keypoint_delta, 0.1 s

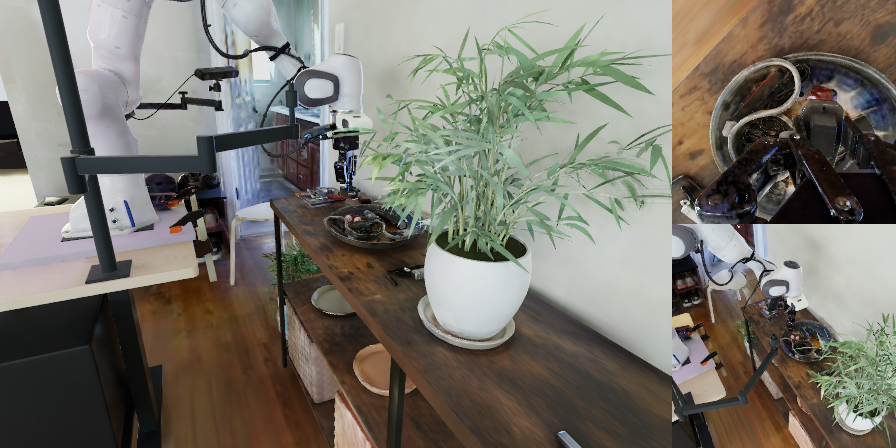R 28 298 1037, 1 100 -4, 32 3 95, 36. Camera 423, 0 36 93, 100 0 0

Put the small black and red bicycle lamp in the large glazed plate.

R537497490509502543487498474
